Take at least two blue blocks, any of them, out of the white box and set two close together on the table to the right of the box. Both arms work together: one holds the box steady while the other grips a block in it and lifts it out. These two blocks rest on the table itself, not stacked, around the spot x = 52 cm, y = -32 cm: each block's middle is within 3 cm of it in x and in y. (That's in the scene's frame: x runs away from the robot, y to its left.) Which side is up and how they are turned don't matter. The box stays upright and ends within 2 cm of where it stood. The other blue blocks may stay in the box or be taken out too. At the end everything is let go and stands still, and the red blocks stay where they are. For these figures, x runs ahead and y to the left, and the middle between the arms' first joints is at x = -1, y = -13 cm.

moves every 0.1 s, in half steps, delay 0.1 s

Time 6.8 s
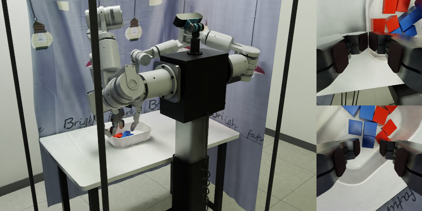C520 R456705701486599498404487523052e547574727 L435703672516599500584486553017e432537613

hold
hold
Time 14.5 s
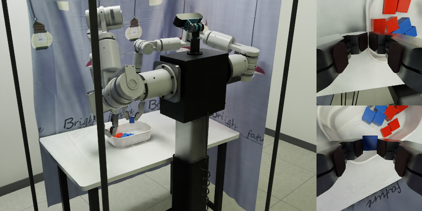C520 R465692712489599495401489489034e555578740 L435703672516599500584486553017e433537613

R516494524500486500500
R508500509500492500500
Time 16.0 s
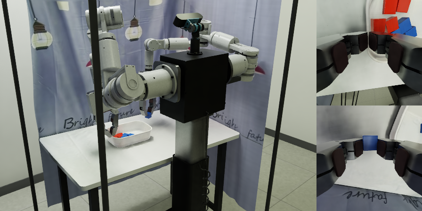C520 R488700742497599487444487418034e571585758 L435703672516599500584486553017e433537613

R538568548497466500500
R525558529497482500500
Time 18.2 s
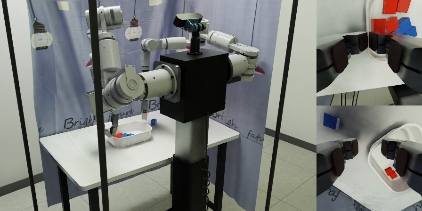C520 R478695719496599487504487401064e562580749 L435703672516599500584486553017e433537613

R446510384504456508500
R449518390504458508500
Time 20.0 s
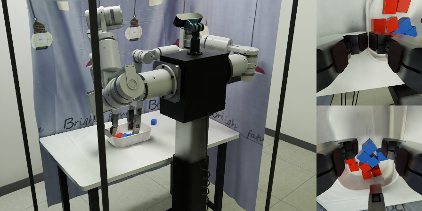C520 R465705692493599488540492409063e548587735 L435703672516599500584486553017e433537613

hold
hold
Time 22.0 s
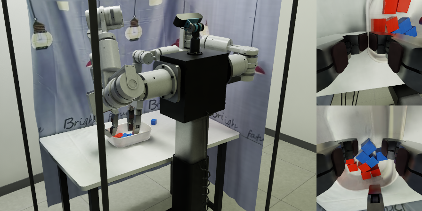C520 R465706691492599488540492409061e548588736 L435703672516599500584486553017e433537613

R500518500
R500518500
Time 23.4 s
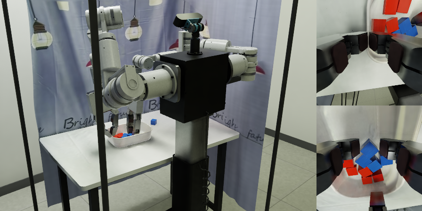C520 R464712691492599488541493409045e548595736 L435703672516599500584486553017e433537613

R500500500500500500505
hold
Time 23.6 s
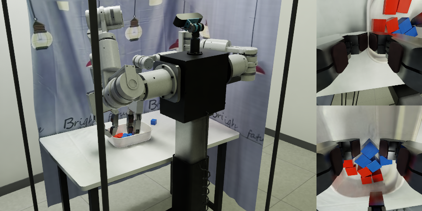C520 R464713691492599488541493409044e548595736 L435703672516599500584486553017e433537613

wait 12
R500490500
R500480500
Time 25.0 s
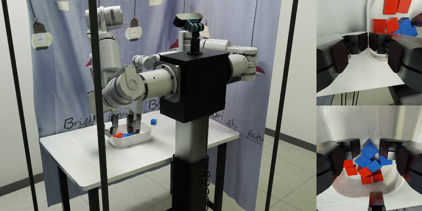C520 R464712691492599488541493409044e548595736 L435703672516599500584486553017e433537613

R501450506500498500500
R504426511501496498500
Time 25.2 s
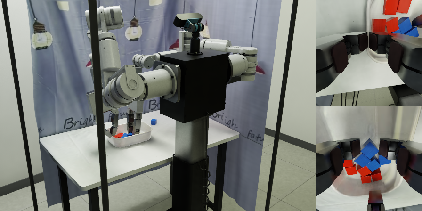C520 R465708691492599488541492409044e548593736 L435703672516599500584486553017e433537613

R512418536503484500500
R519418558502472501500
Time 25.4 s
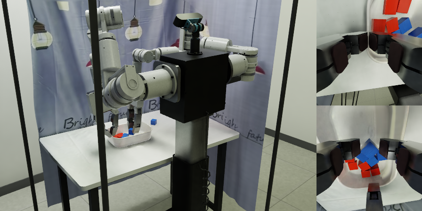C520 R467700693494599488546492412044e550589737 L435703672516599500584486553017e433537613

R530444577502468501500
R532468584503464500500
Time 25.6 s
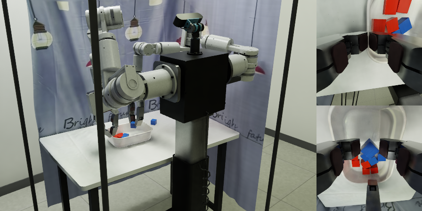C520 R469692701494599488557494418044e552586740 L435703672516599500584486553017e433537613

R528486570501470498500
R520496551500480500500
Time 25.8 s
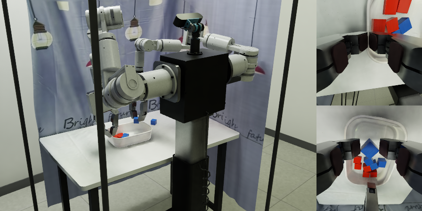C520 R472691709496599489567494426044e555585743 L435703672516599500584486553017e433537613

R512500526500490500500
R504500508e503492503
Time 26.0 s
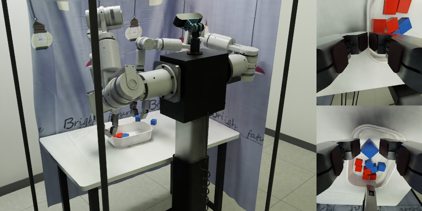C520 R474691713497599489570494429044e556584745 L435703672516599500584486553017e433537613

hold
hold
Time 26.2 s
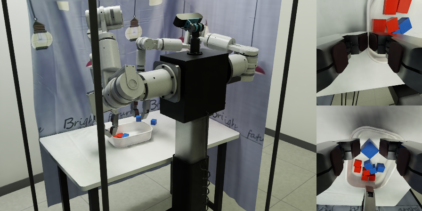C520 R474691712497599488570493429044e557584745 L435703672516599500584486553017e433537613

L500498500
hold
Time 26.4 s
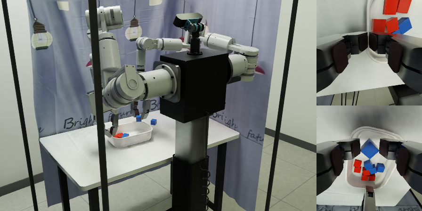C520 R474691712497599488570493429044e557584745 L435703672516599500584486553017e433537613

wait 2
R504500508500496500500
R509500518500492500500
R520500545500478500500
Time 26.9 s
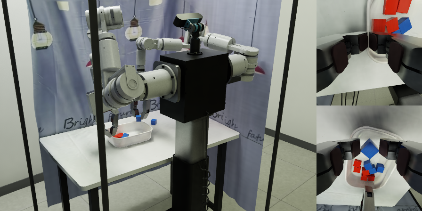C520 R475691713497599488572494431044e557584746 L435703672516599500584486553017e433537613

R530500570500466500500
R541500594500458500500
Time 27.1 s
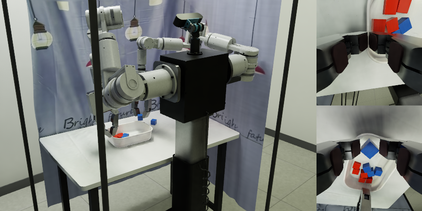C520 R478691721499599488581494442044e560584748 L435703672516599500584486553017e433537613

R548500611500450500500
R552500619498448499500e531490526
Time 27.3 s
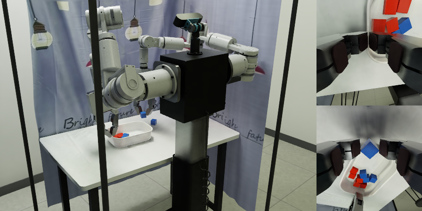C520 R483691733501599488591494460044e563584751 L435703672516599500584486553017e433537613

R555500619498448499500e526488519
R550514612498452499500
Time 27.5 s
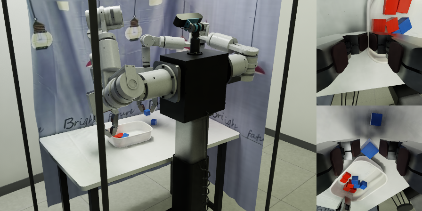C520 R489692744504599487598494480044e566584754 L435703672516599500584486553017e433537613

R543522601497456500500
R535544574498468499500
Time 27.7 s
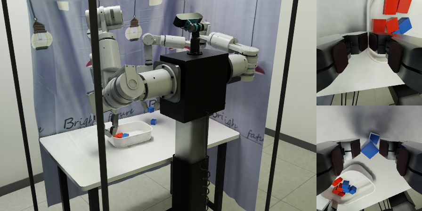C520 R493693756505599488600494497044e567585755 L435703672516599500584486553017e433537613

R525560552498478499500
R514570524498488499500
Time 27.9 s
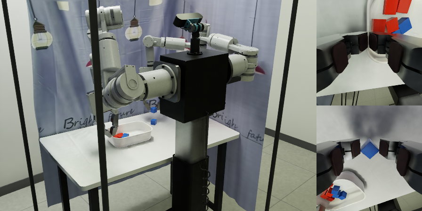C520 R496699762507599488600494506044e568589756 L435703672516599500584486553017e433537613

R505572507
R503560500e500518503
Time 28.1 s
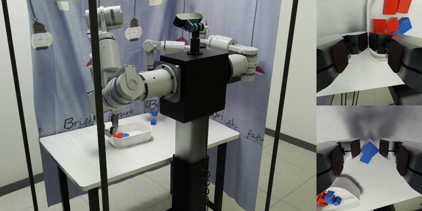C520 R496706763507599488600494507044e567592757 L435703672516599500584486553017e433537613

R503548500e500510500
R502528501
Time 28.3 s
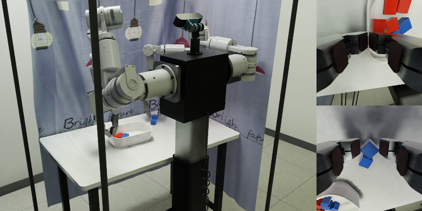C520 R496712763507599488600493507044e567594757 L435703672516599500584486553017e433537613

R502510501 L500502500
hold
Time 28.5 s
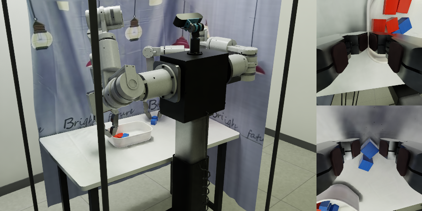C520 R496713763508599488600493507044e567594757 L435703672516599500584486553017e433537613

hold
hold
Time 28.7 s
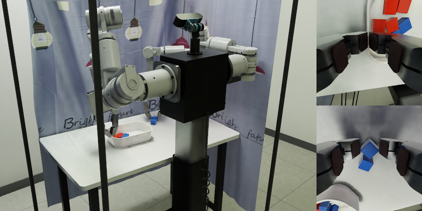C520 R496713763508599488600493507044e567594757 L435703672516599500584486553017e433537613

hold
R500500500500500500516 L500500500500500500540
R500500500500500500516 L500500500500500500540
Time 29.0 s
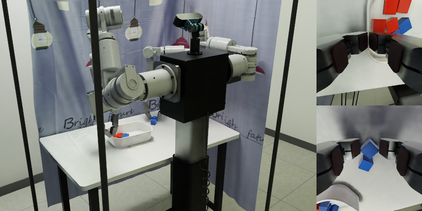C520 R496713763508599488600493507053e567594757 L435703672516599500584486553044e433537613

R500500500500500500516 L500500500500500500540
R500500500500500500512 L500500500500500500540
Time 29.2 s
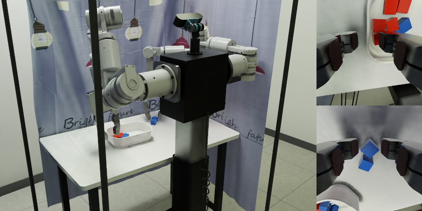C520 R496713763508599488600493507065e567594757 L435703672516599500584486553072e433537613

R500492500 L500494500500500500529e479500488
R500484500 L500488500500500500510e476498482
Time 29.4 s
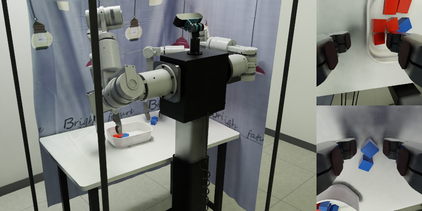C520 R496713763508599488600493507067e567594757 L434703672515599500584487553101e431537613

R500466500 L502472501
R499450502 L502462501
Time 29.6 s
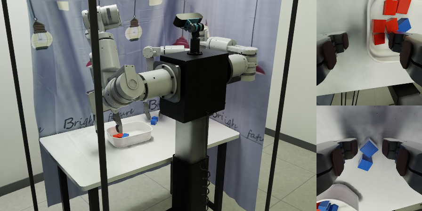C520 R497711762508599488599493507069e567593757 L435701671516599500584487553099e430536611

R497438500 L500452503
R497432500 L499448502
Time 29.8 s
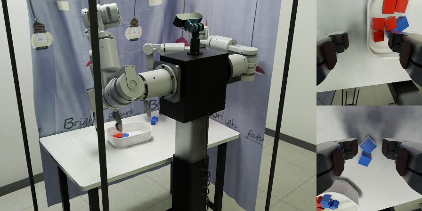C520 R497704762508599488599493508068e567589756 L435696671516599500584487553099e430534609

R499438502500500500536 L497454503
R499448502500500500533 L500460503
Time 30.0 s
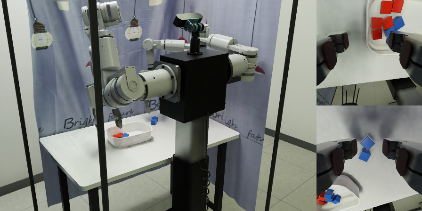C520 R497698763508599488599493507089e567586756 L435691671516599500584487553099e431532607

R497466500502500501512 L500474503e488494483
R497482500e503480497 L499486502e485498487
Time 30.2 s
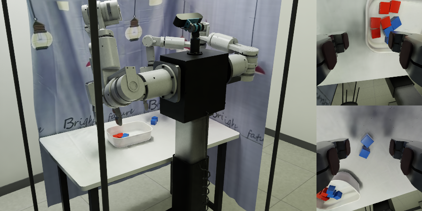C520 R497694763508599488599493507101e567584755 L434688671515599500584487553099e430531605

R500492500 L502494501
R502496504
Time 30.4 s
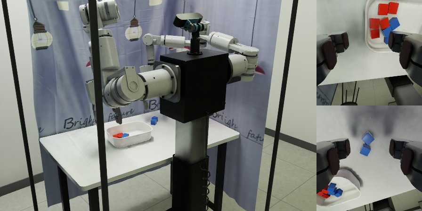C520 R497693762508599488599493507101e567583755 L435687671516599500584487553099e429531604

hold
hold
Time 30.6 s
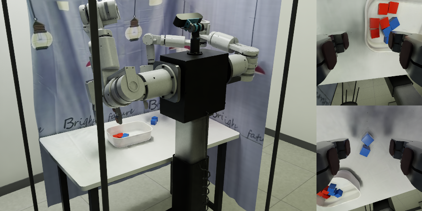C520 R497693762508599488600493507101e567582755 L435687671516599500584487553099e429531604

hold
hold
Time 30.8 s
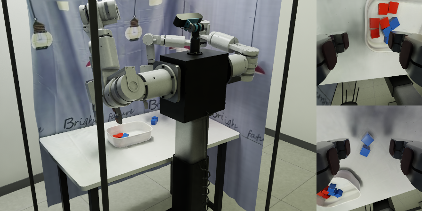C520 R497693762508599488600493507101e567582755 L435687671516599500584487553099e429531604

hold
hold
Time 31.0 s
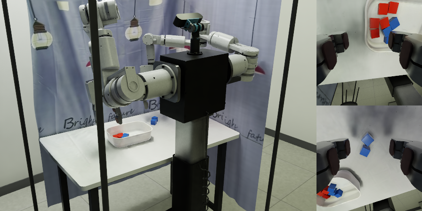C520 R497693762508599488600493507101e567582755 L435687671516599500584487553099e429531604

hold
hold
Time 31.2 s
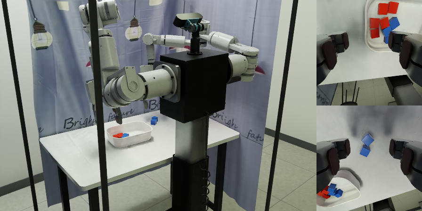C520 R497693762508599488600493507101e567582755 L435687671516599500584487553099e429531604

hold
hold
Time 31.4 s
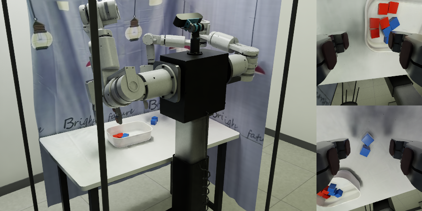C520 R497693762508599488600493507101e567582755 L435687671516599500584487553099e429531604

hold
hold
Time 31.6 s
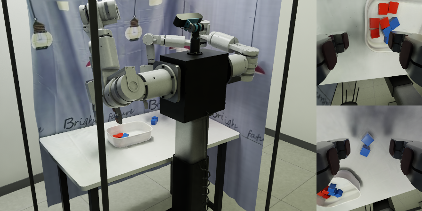C520 R497693762508599488600493507101e567582755 L435687671516599500584487553099e429531604

hold
hold
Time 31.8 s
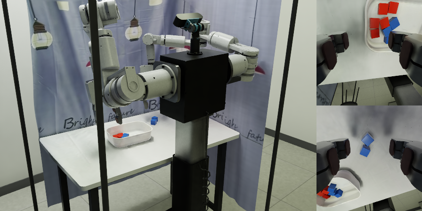C520 R497693762508599488600493507101e567582755 L435687671516599500584487553099e429531604

hold
hold
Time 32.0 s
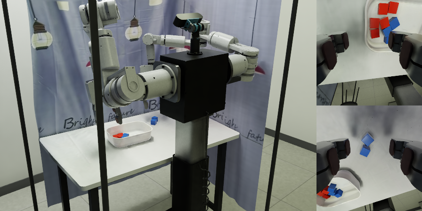C520 R497693762508599488600493507101e567582755 L435687671516599500584487553099e429531604

hold
hold
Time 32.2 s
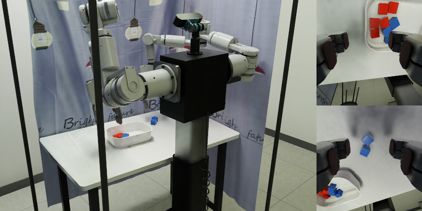C520 R497693762508599488600493507101e567582755 L435687671516599500584487553099e429531604

hold
hold
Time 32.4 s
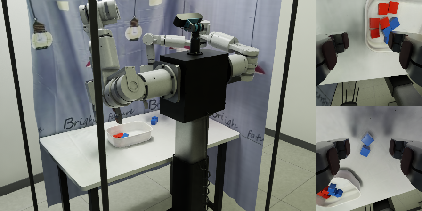C520 R497693762508599488600493507101e567582755 L435687671516599500584487553099e429531604

hold
hold
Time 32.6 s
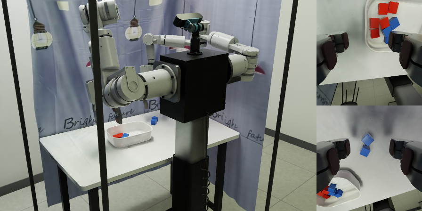C520 R497693762508599488600493507101e567582755 L435687671516599500584487553099e429531604

hold
hold
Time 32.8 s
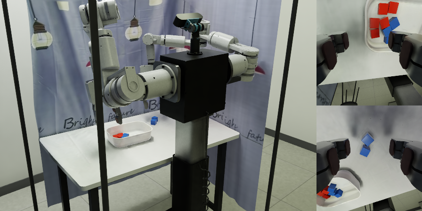C520 R497693762508599488600493507101e567582755 L435687671516599500584487553099e429531604

hold
hold
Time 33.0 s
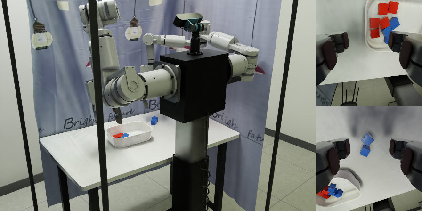C520 R497693762508599488600493507101e567582755 L435687671516599500584487553099e429531604

hold
hold
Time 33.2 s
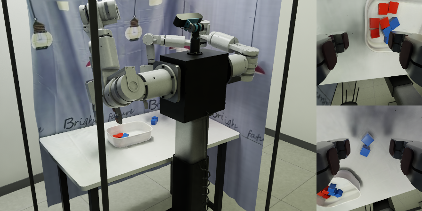C520 R497693762508599488600493507101e567582755 L435687671516599500584487553099e429531604

hold
hold
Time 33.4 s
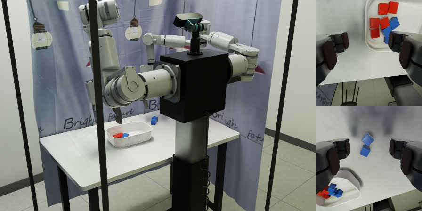C520 R497693762508599488600493507101e567582755 L435687671516599500584487553099e429531604

hold
hold
